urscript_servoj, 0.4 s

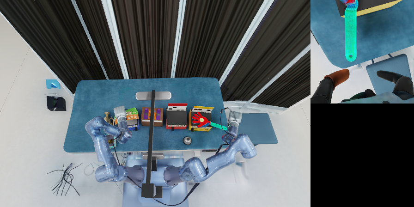R joints 32 -37 5 -100 -24 41 -28, 372 -563 201, 1 0 -100, 94 -34 1, 45, tips 2 97 118, -9 135 137, -13 79 74, -29 84 66, -47 88 59. L joints -78 -72 -10 -116 -22 87 40, 440 225 182, 8 -25 -97, 95 30 0, 48, tips -1 97 120, 14 140 136, 23 76 91, 36 81 75, 55 88 71. Camera -86 -26 1383, 46 1 -89, -1 -100 -2
servoj([0.5542, -0.6451, 0.0869, -1.7532, -0.4205, 0.7099, -0.4890]) # right
rq_move(142) # right
set_thumb([0.002, 0.097, 0.118]) # right
set_index([-0.009, 0.135, 0.137]) # right
set_middle([-0.013, 0.079, 0.074]) # right
set_ring([-0.029, 0.084, 0.066]) # right
set_little([-0.047, 0.088, 0.059]) # right
servoj([-1.3649, -1.2592, -0.1685, -2.0203, -0.3782, 1.5263, 0.6989]) # left
rq_move(139) # left
set_thumb([-0.001, 0.097, 0.120]) # left
set_index([0.014, 0.140, 0.136]) # left
set_middle([0.023, 0.076, 0.091]) # left
set_ring([0.036, 0.081, 0.075]) # left
set_little([0.055, 0.088, 0.071]) # left

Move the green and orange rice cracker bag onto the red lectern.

rq_move(125) # right
set_index([-0.009, 0.134, 0.137]) # right
servoj([-1.5666, -1.0456, -0.4117, -2.0162, -0.7942, 1.3275, 0.9713]) # left
rq_move(255) # left
